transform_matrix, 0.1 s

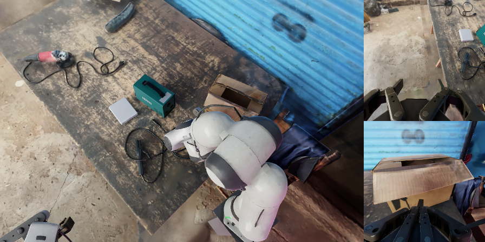R 419 -474 149, 3 -91 -41, -100 -4 2, 1. L 348 331 401, 48 0 -88, 0 -100 0, 85. Camera 86 7 1222, 35 -27 -90, -60 -80 0
right matrix: 0.031 -0.999 0.028 0.419 -0.414 -0.039 -0.909 -0.474 0.910 0.016 -0.415 0.149; gripper: 0.001
left matrix: 0.880 0.003 0.476 0.348 0.000 -1.000 0.005 0.331 0.476 -0.004 -0.880 0.401; gripper: 0.085

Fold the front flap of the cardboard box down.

right matrix: 0.027 -0.997 0.069 0.428 -0.413 -0.074 -0.908 -0.481 0.910 -0.004 -0.414 0.144
left matrix: 0.880 0.002 0.475 0.348 0.000 -1.000 0.005 0.330 0.475 -0.005 -0.880 0.401
